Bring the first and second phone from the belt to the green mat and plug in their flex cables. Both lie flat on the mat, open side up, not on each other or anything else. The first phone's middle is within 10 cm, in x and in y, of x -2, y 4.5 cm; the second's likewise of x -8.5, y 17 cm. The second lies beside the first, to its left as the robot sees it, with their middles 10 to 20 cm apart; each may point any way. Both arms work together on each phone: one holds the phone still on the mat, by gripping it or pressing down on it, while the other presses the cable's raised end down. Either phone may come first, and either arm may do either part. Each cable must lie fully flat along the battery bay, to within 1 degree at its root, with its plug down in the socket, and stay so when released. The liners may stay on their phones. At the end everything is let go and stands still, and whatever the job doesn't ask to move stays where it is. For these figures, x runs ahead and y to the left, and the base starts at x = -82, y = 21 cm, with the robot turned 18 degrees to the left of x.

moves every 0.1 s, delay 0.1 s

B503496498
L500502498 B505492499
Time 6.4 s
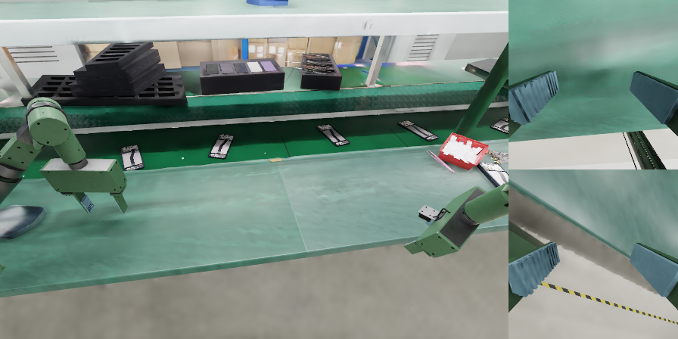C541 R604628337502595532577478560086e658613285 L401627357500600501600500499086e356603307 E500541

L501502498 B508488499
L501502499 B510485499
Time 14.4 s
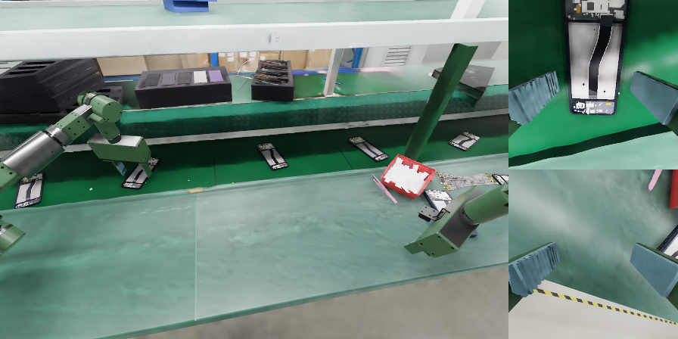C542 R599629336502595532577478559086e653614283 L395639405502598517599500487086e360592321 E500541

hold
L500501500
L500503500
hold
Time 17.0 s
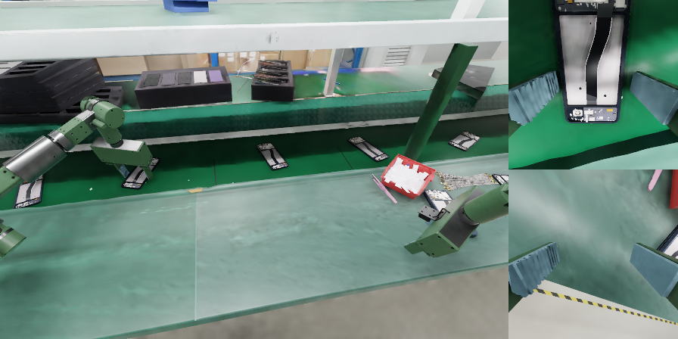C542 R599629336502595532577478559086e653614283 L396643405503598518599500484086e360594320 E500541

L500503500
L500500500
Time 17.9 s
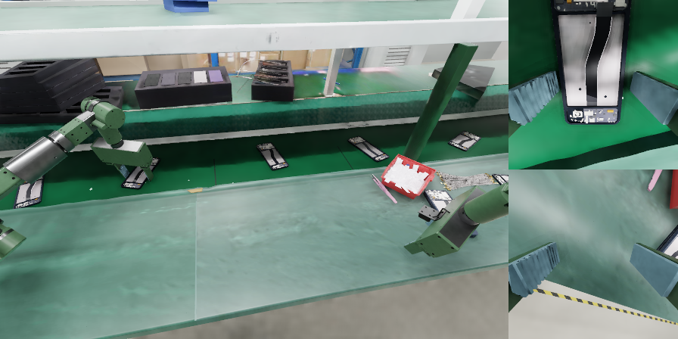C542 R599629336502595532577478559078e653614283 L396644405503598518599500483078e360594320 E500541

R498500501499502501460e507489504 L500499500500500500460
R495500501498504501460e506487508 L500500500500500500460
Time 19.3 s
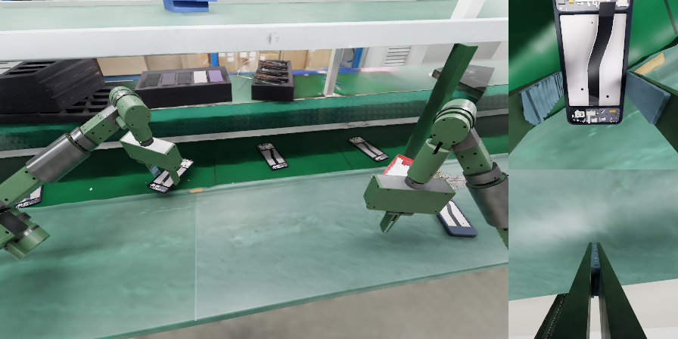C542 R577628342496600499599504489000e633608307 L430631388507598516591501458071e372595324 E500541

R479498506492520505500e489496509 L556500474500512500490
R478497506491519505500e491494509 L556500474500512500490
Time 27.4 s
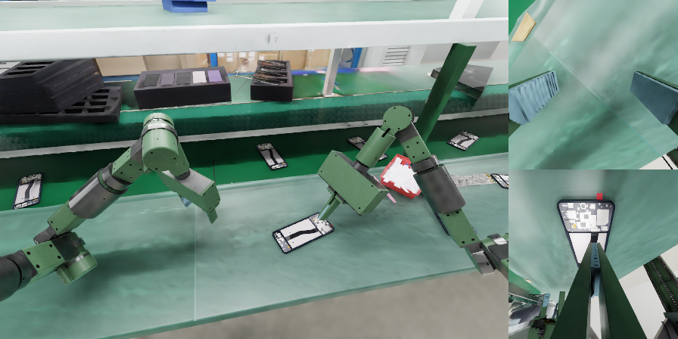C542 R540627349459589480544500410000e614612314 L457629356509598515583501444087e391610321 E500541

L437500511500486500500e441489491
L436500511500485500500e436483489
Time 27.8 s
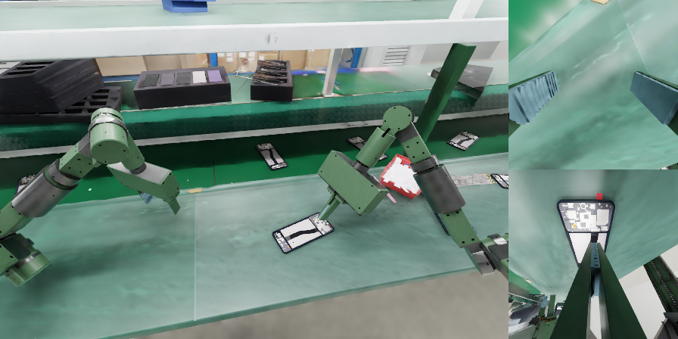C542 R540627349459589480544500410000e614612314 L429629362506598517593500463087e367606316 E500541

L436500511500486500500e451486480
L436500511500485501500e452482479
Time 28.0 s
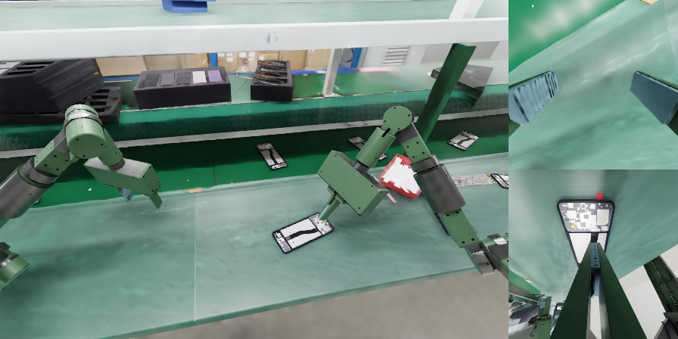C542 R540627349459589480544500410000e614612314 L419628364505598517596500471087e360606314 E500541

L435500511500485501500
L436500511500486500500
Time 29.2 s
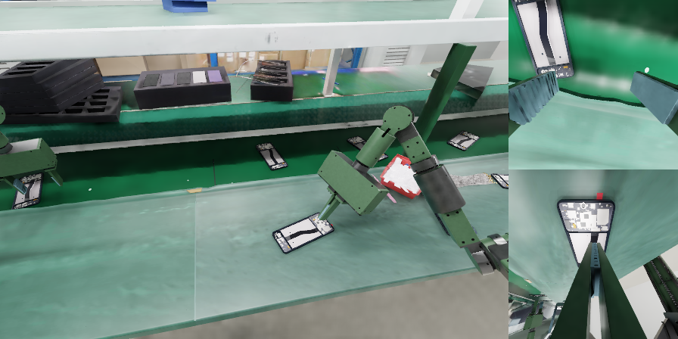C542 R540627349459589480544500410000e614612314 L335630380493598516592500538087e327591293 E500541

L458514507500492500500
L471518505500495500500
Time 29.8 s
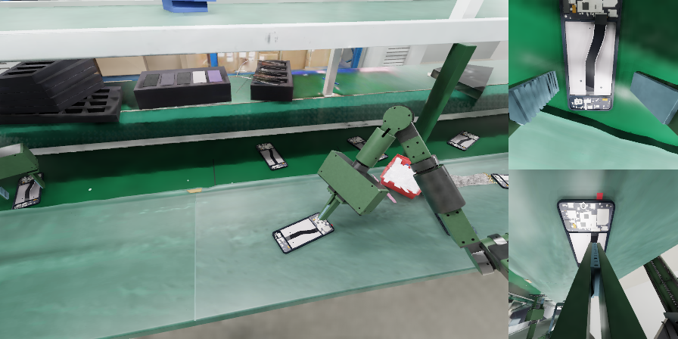C542 R540627349459589480544500410000e614612314 L317638383492598516587500550087e326590292 E500541

L499501500
hold
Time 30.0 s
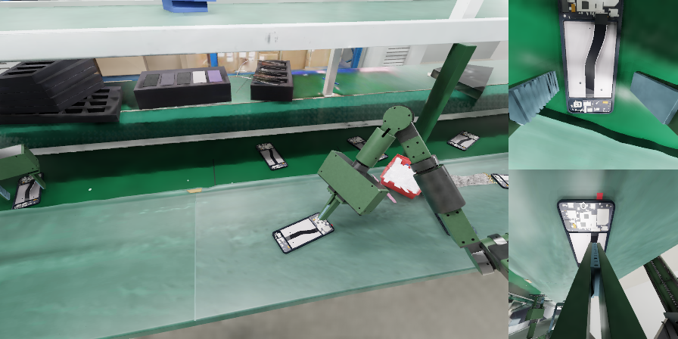C542 R540627349459589480544500410000e614612314 L317639383491598516587500550087e326590292 E500541

hold
L500501500
L499502500
L499502499
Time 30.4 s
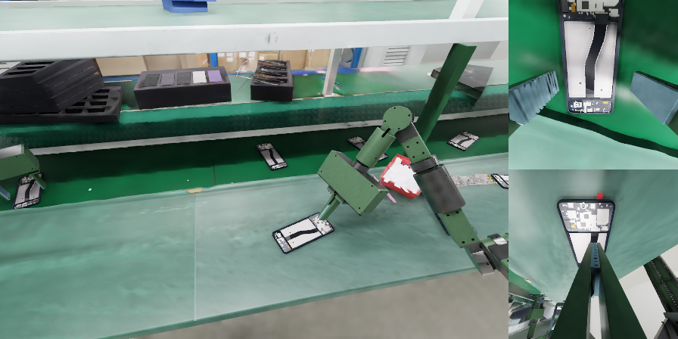C542 R540627349459589480544500410000e614612314 L317639383492598516587500550087e326590292 E500541

L499502499
L499502500
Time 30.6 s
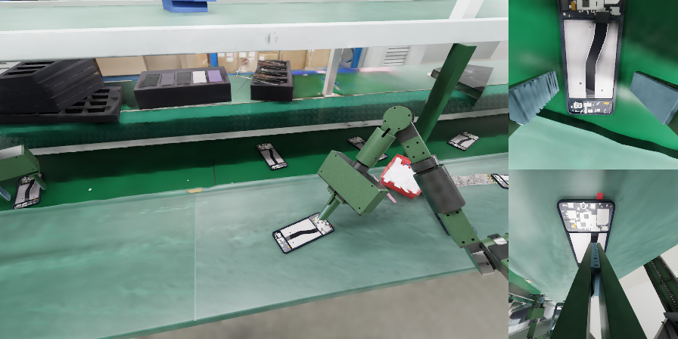C542 R540627349459589480544500410000e614612314 L316640383492598516587500550087e326591292 E500541

L499502500
L499502499
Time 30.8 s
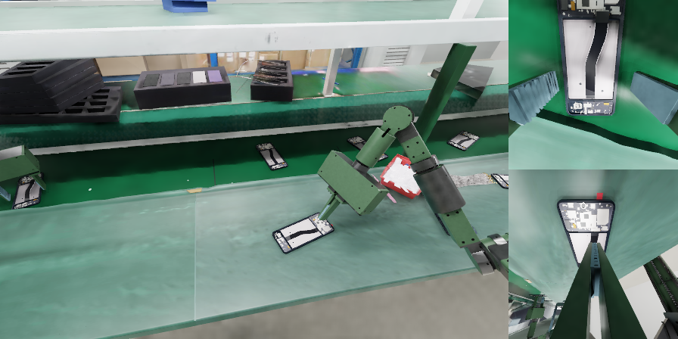C542 R540627349459589480544500410000e614612314 L316640383492598516587499550087e326591292 E500541

L499503499500501501500
L499503500
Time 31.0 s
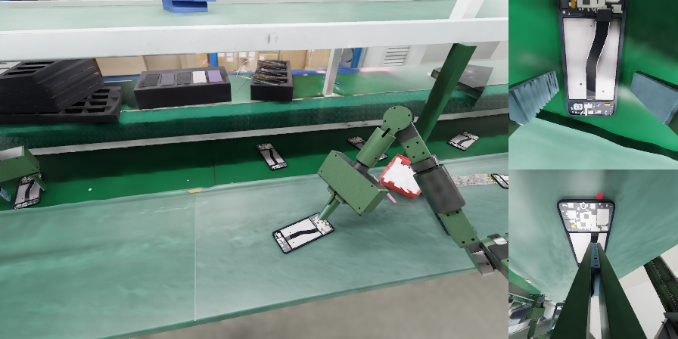C542 R540627349459589480544500410000e614612314 L316641383491598516587500550087e326591292 E500541

L499502500
L499502500
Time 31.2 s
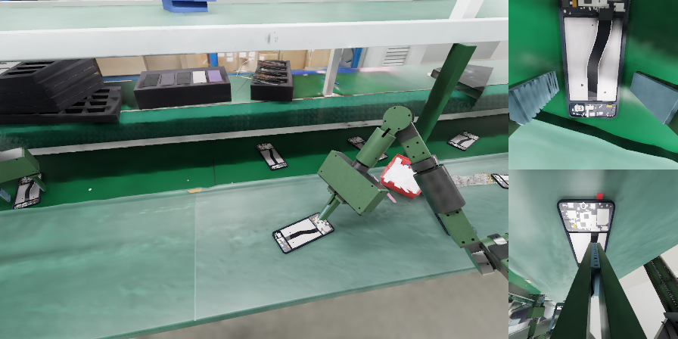C542 R540627349459589480544500410000e614612314 L316641383491598516587500549087e326591292 E500541

L499502500
L499502500
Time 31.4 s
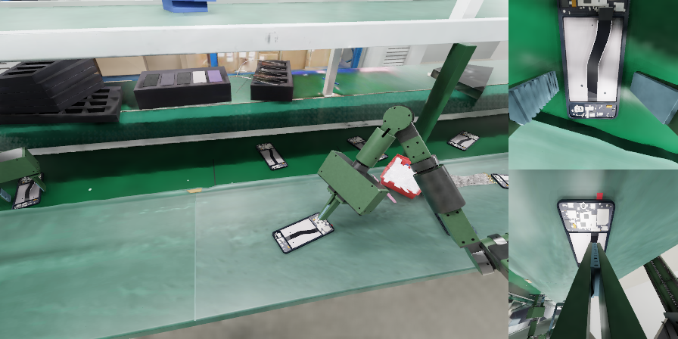C542 R540627349459589480544500410000e614612314 L316642383491598516587500549087e326591291 E500541

L500502500
L500502500
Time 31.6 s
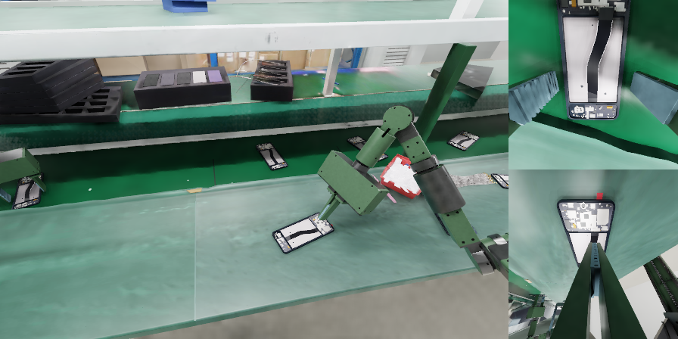C542 R540627349459589480544500410000e614612314 L316642383491598516587500549087e326591291 E500541

L500502499
L500502500
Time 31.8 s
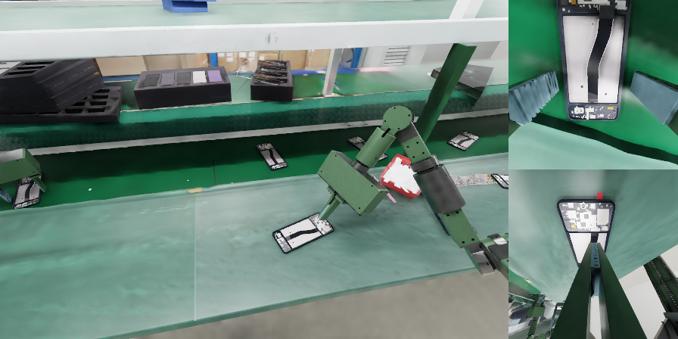C542 R540627349459589480544500410000e614612314 L315643383491598516587500549087e326591291 E500541

L500503500
L500503500
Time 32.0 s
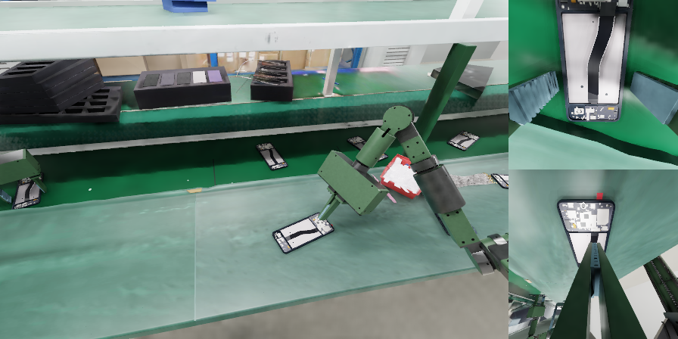C542 R540627349459589480544500410000e614612314 L315643383491598516587500549087e326592291 E500541

L500502500
L500502500
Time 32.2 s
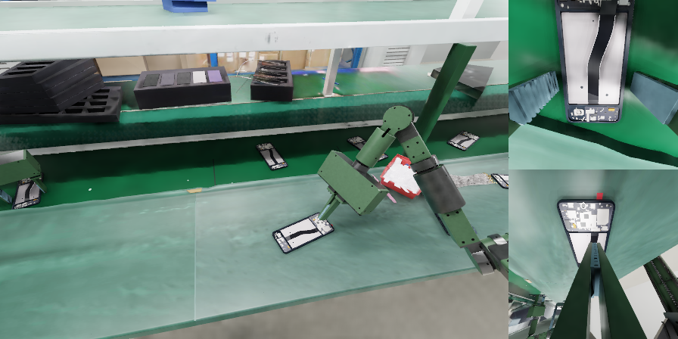C542 R540627349459589480544500410000e614612314 L315643383491598516587500549087e326592291 E500541

L500502500
L500502500
L500500500
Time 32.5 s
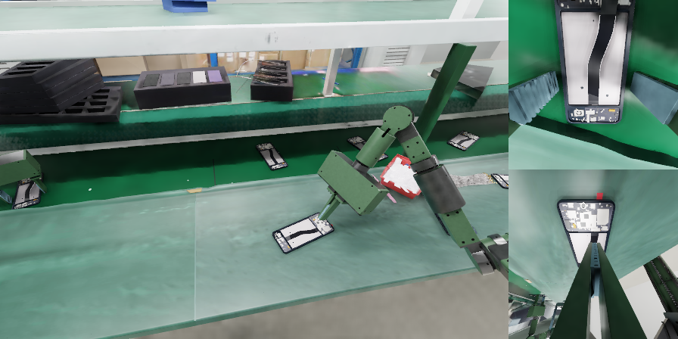C542 R540627349459589480544500410000e614612314 L315644383491598516587500549087e326592291 E500541

hold
hold
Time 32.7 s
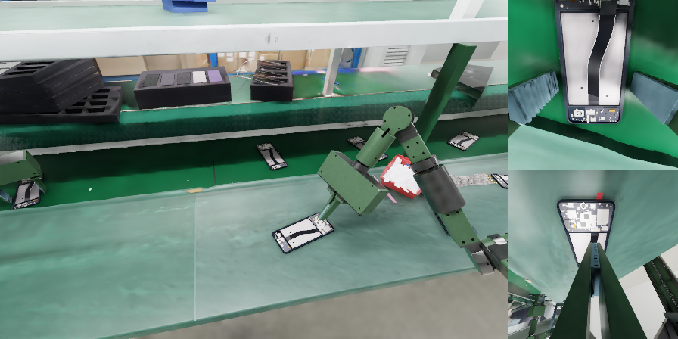C542 R540627349459589480544500410000e614612314 L315644383491598516587500549087e326592291 E500541

L500499499
L500498499
hold
L500499500500500500460
L500499500500500500460
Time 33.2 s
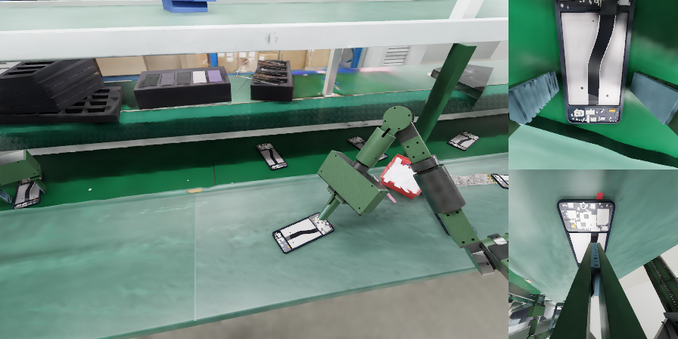C542 R540627349459589480544500410000e614612314 L315644383491598516587500549087e326592291 E500541

L500500500500500500460
L500500500500500500460
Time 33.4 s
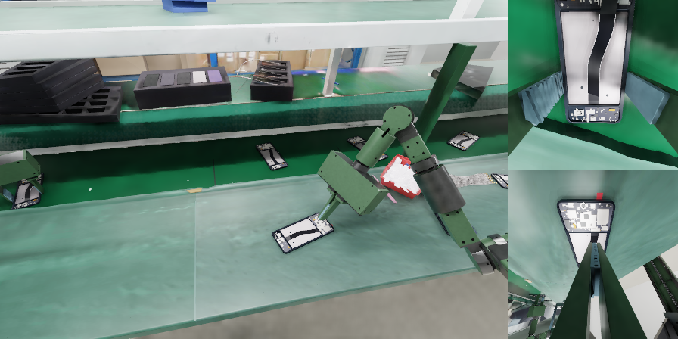C542 R540627349459589480544500410000e614612314 L315644383491598516587500549070e326592291 E500541

L500495500500500500460
L500490500
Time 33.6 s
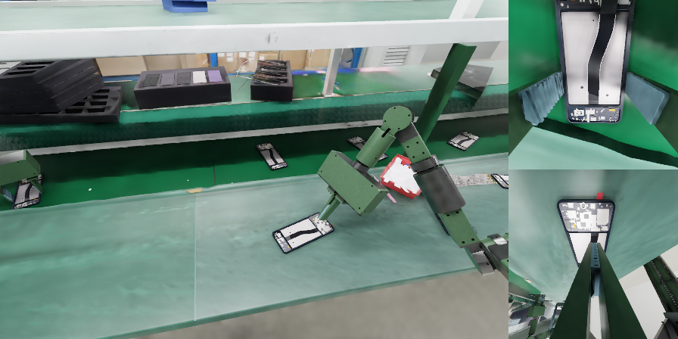C542 R540627349459589480544500410000e614612314 L315643383491598516587500549070e326592291 E500541

L501479499
L503470499
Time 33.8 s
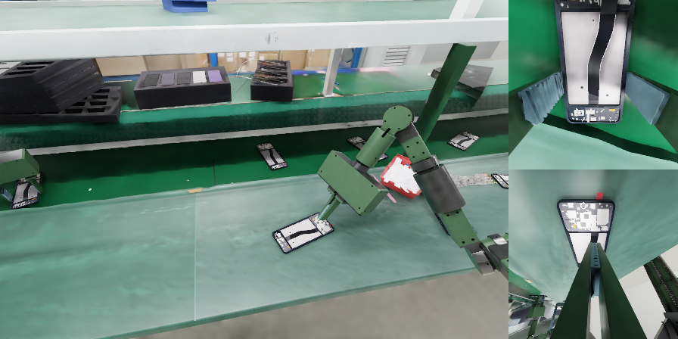C542 R540627349459589480544500410000e614612314 L315641382491598515587501549070e326591291 E500541

L523476496500506500490
L543484493500513500490
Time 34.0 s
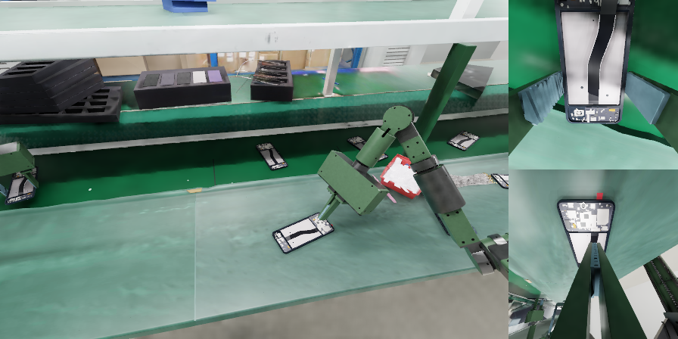C542 R540627349459589480544500410000e614612314 L318634382491598516588501547070e326589292 E500541

L554492491500516500490
L558500489500516500490
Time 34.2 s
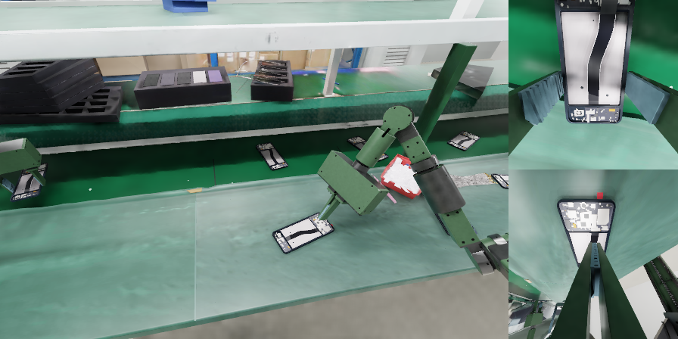C542 R540627349459589480544500410000e614612314 L325631381492598517592500540070e325589291 E500541

Re505497501 L560502489500516500490
Re505497501 L560501489500517500490
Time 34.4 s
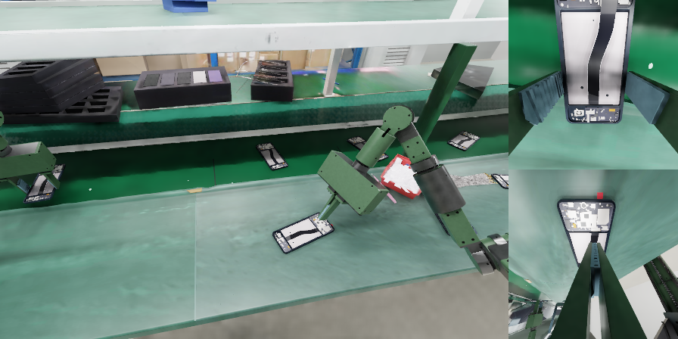C542 R540628348459589480544500410000e614612314 L341631378495598518597501526070e326592291 E500541

L561501489500517500490
L561501489500517500490
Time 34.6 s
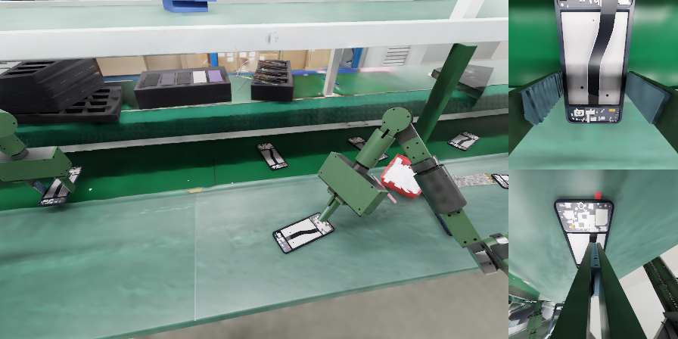C542 R540628348460589480544499410000e615611314 L354631376497598519599501513070e328594292 E500541

L560501489500517500490
L561501490500517500490
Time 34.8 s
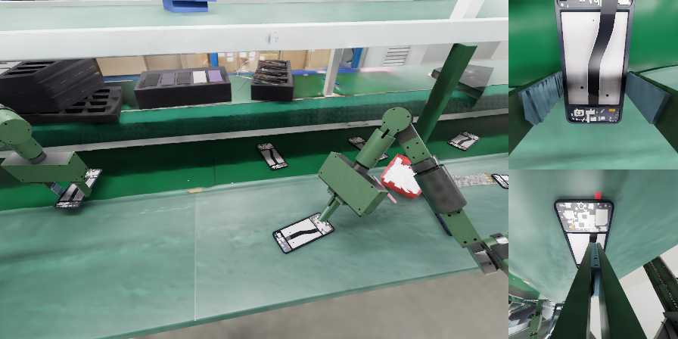C542 R540628348460589480544499410000e615611314 L367632373499598518600501500070e332597295 E500541

L561501490500516500490
L562500489500517499490
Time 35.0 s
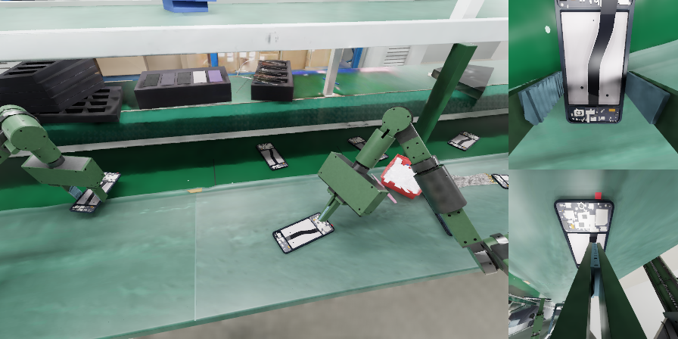C542 R540628348460589480544499410000e615611314 L381632370501598518599501488070e336599298 E500541

L561500489500517500490
L561500490500517500490
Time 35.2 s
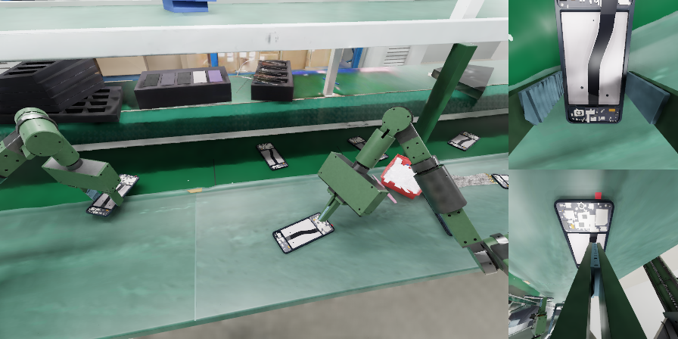C542 R540628348460589480544499410000e615611314 L394632368504598517597501475070e341601302 E500541

R495499501 L561500490500517500490
R491499503 L561500489500517500490
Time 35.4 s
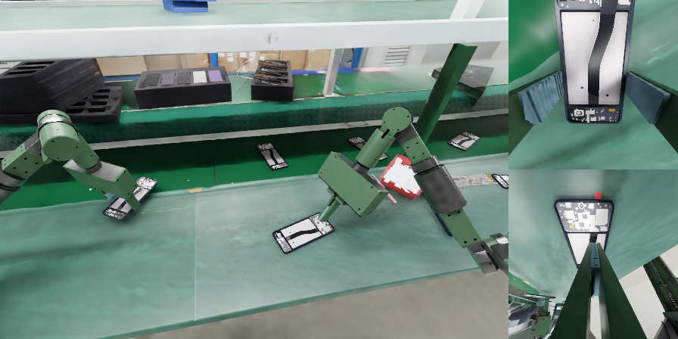C542 R540628348460589480544499410000e615611314 L407632365506598517593501463070e348602307 E500541

R482499505 L562499489500517500490
R474498507 L562499490500517500490
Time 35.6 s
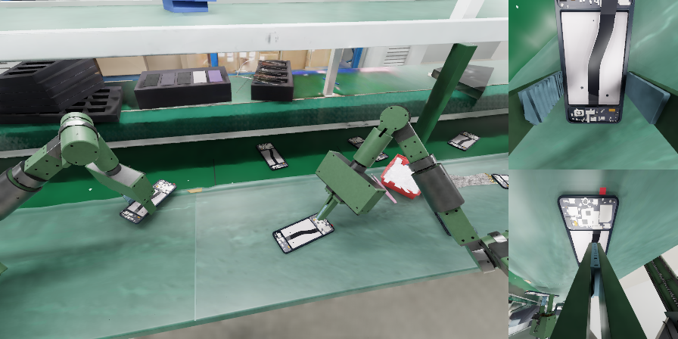C542 R538627349459589480544499410000e613611315 L420633362508598516587501451070e355603312 E500541

R464496510 L562500490500517499490
R457496512 L561500489500517499490
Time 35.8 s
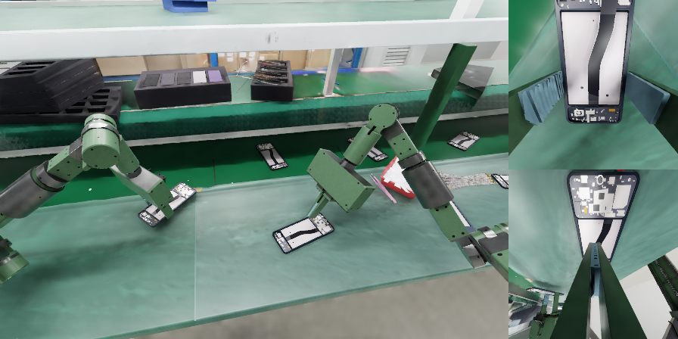C542 R533627350459589480544499410000e610610316 L430632360510598515582501442070e362604315 E500541

R455496511 L561500489500517500490
R455497510 L562499489500516500490
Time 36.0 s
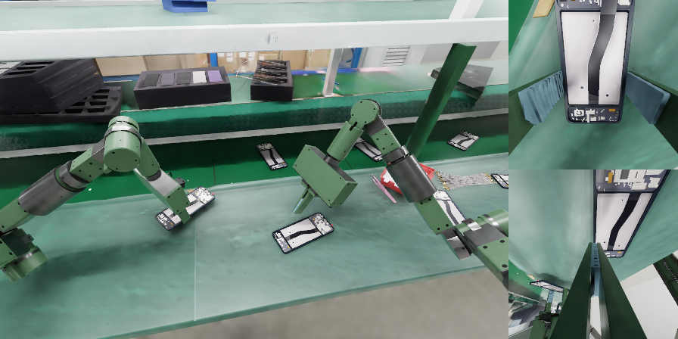C542 R522626354459589480543499410000e601607320 L446633357512598513571500430070e373604320 E500541

R459501505e460499503 L560499489500516500490
R464505501e463505498 L557500490501516500490
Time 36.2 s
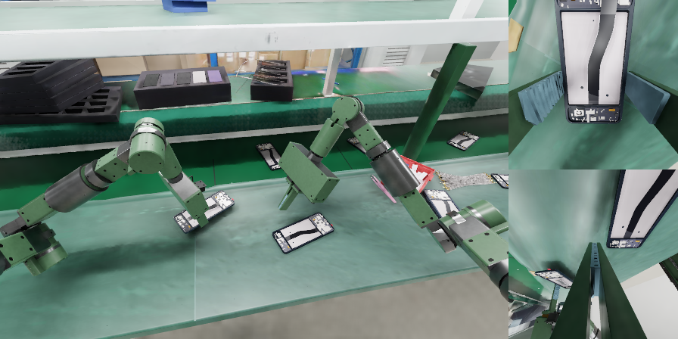C542 R515626356459589480543499410000e595605322 L456633355513598511565500424070e380604323 E500541

R468507496 L549502491501516499490e546509502
R474509494 L541503492500515499490e542512497
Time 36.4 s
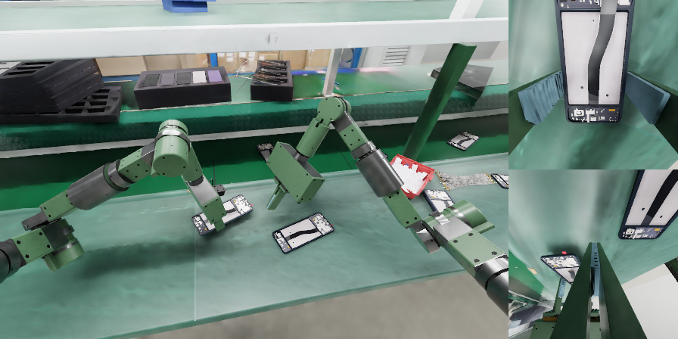C542 R507626357460589480543500410000e587605322 L469633353514598510555501417070e390603325 E500541

R481509494 L531509494499508500490
R486508494e484510492 L521513496
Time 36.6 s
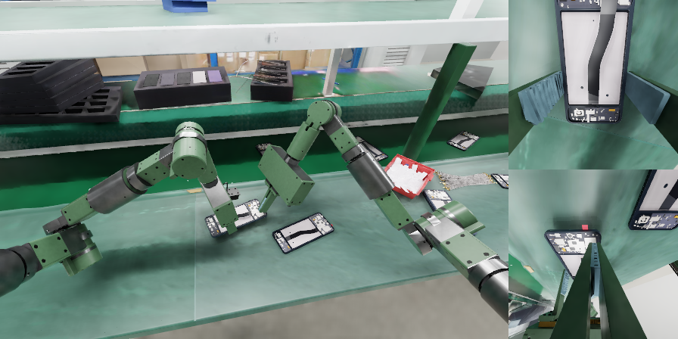C542 R501628356459589480544500410000e583606321 L478633351516598509545501411070e399605324 E500541

R491506496e486511492 L510512498e515516490
R493504496 L502509499e511519489
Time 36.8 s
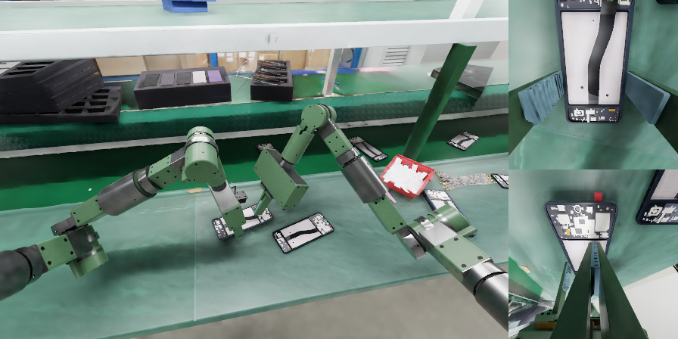C542 R497630354459589481543500410000e579608320 L482636351516598509543501410070e403607324 E500541

R497502498 L500506499
L500502499
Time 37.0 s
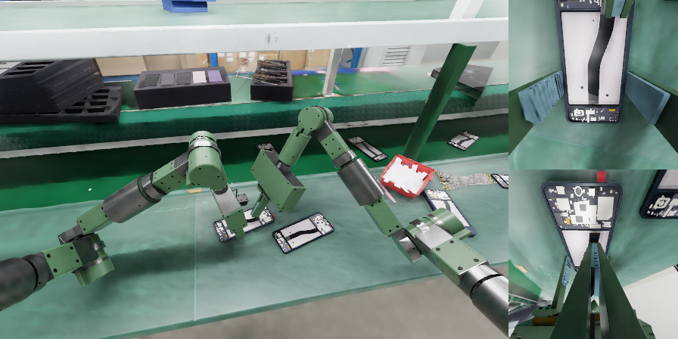C542 R496631354459589480544500410000e577609319 L483638350516598508543501410070e405610322 E500541

hold
hold
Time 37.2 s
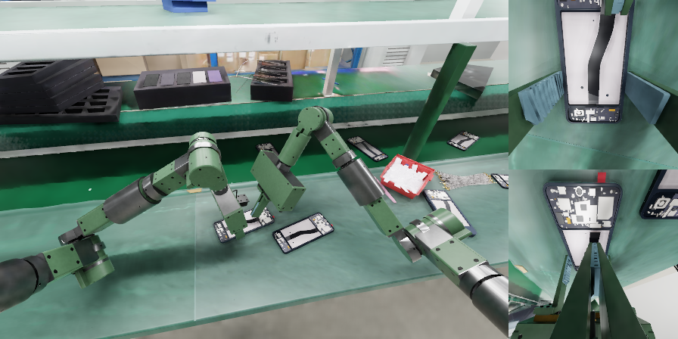C542 R496631354459589480544500410000e577609319 L483638350516598508543501410070e405611321 E500541

R501501500 L500501501
R501502501 L500502500
R500502501500501500500 L500502500
R500502500e495506495 L500502500e506509494
R500502500e494507495 L500502500e508510493
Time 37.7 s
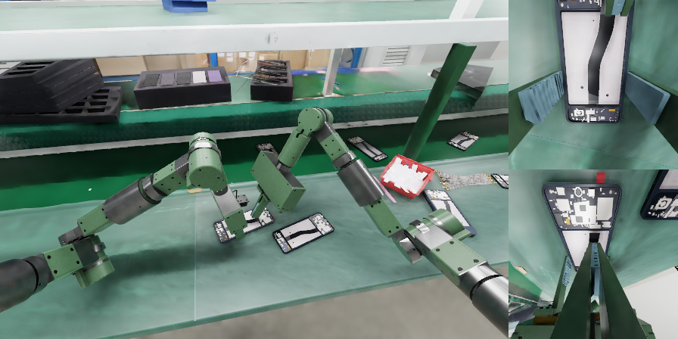C542 R496631354459589480544500410000e577609319 L483639350516598508543501410070e405611321 E500541

R500502500 L501503499
R500500500 L500500500
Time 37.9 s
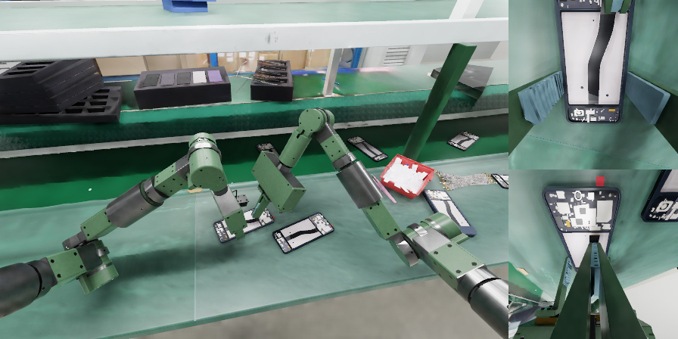C542 R497632354459589481543500410000e576610318 L483639351516598509543501410070e407613320 E500541

R500500500 L500500500
hold
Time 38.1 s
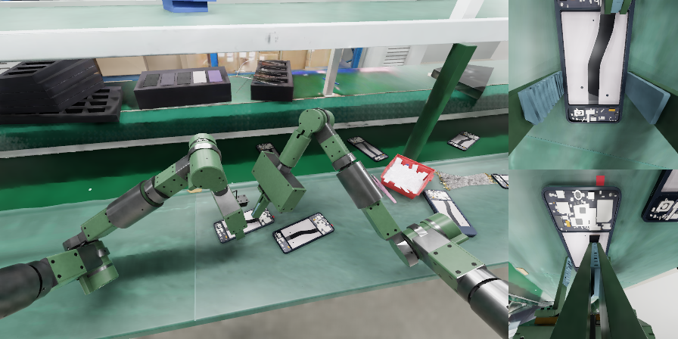C542 R497632354459589481543500410000e576610318 L483639351516598509543501410070e407614319 E500541

L500499500
L500498500
L500499500
R500503500
R499507500
R499508500
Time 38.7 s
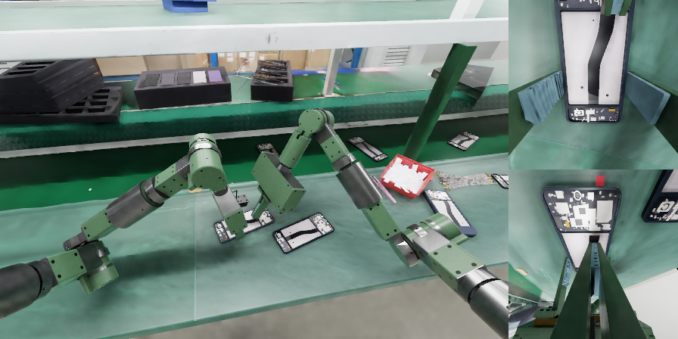C542 R497633354459589481543500410000e576611318 L483639351516598509543501410070e407614319 E500541

R500509500
R500507500
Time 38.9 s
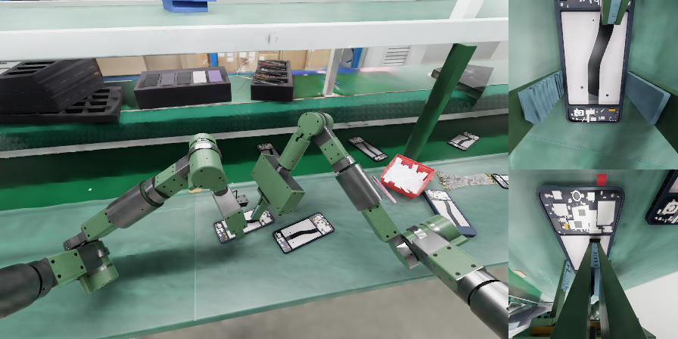C542 R496634354459589481543500410000e576612317 L483639351516598509543501410070e407614319 E500541

R501505500e494506495
R500504500e493506495
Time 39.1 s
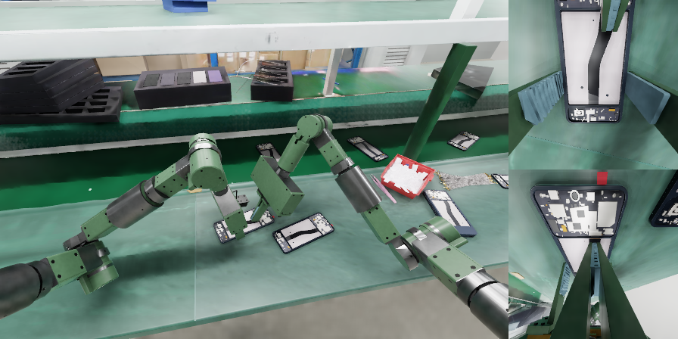C542 R496635354459589481543500410000e576612317 L483639351516598509543501410070e407614319 E500541

R499504500
R500503500
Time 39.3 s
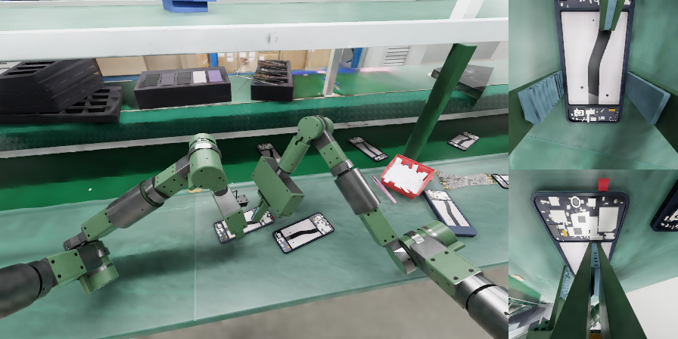C542 R497637354459589481543500410000e574613315 L483639351516598509543501410070e407614319 E500541

R500503500
R500503500
